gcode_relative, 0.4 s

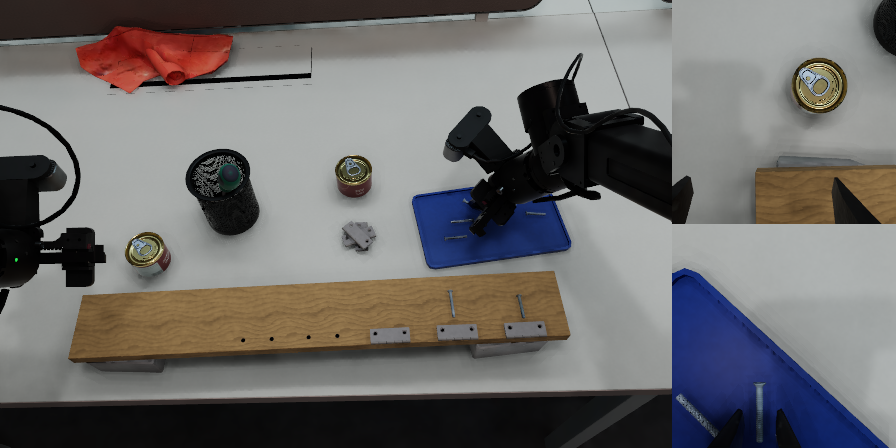R 449 -153 25, 30 39 -87, 78 -62 -1, 17. L 292 352 143, 48 0 -88, 1 -100 1, 66. Camera -3 -10 691, 53 7 -85, 3 -100 -7

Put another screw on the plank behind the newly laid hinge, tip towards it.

T1 G91 G1 X1.1 Y0.6 Z-7.9 A0.0 B0.1 C0.0 S11.1
T2 G91 G1 X0.0 Y0.0 Z0.0 A0.0 B0.0 C0.0 S66.5
